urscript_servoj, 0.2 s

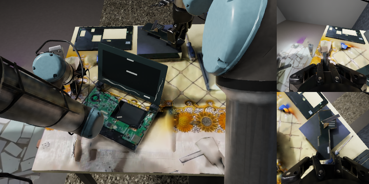R joints 95 -50 75 -116 -88 -225, 718 -95 78, 2 3 -100, 77 -64 -1, 54. L joints 68 -68 136 -188 -69 148, 561 322 41, 56 16 -82, 28 -96 0, 20. Camera 1 4 716, 59 7 -81, 4 -100 -6
servoj([1.6567, -0.8809, 1.3134, -2.0275, -1.5419, -3.9334]) # right
rq_move(97) # right
servoj([1.1940, -1.1848, 2.3803, -3.2727, -1.2059, 2.5751]) # left
rq_move(198) # left

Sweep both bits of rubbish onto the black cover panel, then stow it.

servoj([1.6761, -0.8188, 1.2561, -2.0346, -1.5427, -3.9147]) # right
rq_move(212) # right
rq_move(255) # left
